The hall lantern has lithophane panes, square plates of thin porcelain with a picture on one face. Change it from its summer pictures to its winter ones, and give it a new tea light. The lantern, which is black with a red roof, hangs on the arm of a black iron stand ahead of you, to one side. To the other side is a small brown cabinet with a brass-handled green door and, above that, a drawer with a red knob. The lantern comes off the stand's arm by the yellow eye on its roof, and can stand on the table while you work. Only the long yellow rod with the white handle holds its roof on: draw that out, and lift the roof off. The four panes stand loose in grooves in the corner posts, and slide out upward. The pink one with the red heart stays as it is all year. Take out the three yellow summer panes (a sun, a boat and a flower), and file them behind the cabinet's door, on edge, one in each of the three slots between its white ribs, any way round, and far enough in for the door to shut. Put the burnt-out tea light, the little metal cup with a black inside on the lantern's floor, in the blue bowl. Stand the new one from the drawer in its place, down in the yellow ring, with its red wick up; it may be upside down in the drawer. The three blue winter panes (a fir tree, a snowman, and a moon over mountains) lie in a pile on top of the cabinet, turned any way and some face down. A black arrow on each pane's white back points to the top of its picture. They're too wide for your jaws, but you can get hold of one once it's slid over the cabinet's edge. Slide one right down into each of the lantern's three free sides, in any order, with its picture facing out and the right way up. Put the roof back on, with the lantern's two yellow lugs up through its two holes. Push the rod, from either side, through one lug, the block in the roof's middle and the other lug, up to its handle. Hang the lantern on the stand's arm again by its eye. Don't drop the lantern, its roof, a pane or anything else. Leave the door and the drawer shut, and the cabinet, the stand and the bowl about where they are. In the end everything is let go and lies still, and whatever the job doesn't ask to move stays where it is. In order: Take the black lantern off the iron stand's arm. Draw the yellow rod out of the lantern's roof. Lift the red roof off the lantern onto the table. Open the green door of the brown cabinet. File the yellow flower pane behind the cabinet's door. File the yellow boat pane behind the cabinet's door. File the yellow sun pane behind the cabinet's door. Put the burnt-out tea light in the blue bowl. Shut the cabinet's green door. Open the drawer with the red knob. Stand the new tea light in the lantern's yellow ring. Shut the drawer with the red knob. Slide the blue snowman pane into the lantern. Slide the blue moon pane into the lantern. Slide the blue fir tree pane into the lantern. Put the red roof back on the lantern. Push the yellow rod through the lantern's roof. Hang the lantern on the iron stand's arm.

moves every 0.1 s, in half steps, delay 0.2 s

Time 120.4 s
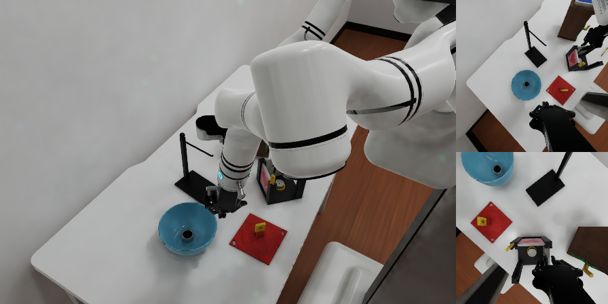C543 R535680438500600500474500597019e564552454 L496654367486598515597510520003e515543309

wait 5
R496460502
R492420506501502502500
R470402535501512511510
R461404562502520517510
R482406580502528517515
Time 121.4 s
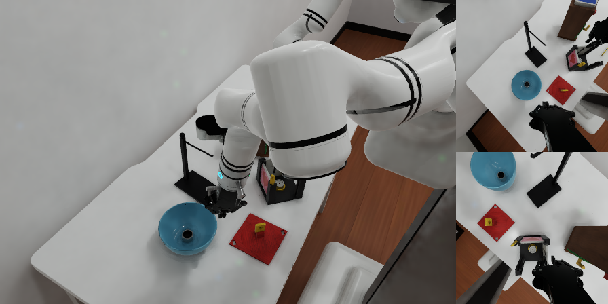C543 R535668439498600500478500597022e566543457 L496654367486598515597510520003e515543309

R504404581500534513510
R509426598499536516509
R498448613501536520500
R484468615502532521500
R463476606501528524500
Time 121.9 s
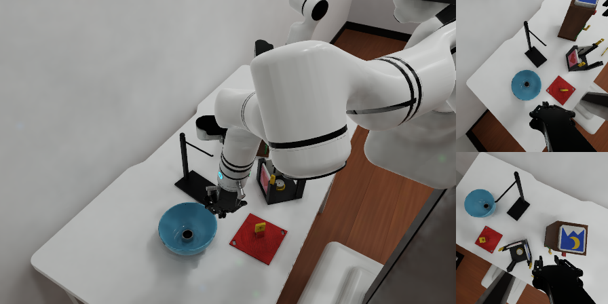C543 R535650462485599503507498600039e573523468 L496654367486598515597510520003e515543309

R473486563499516516500
R491494522500506504500
hold
hold
hold
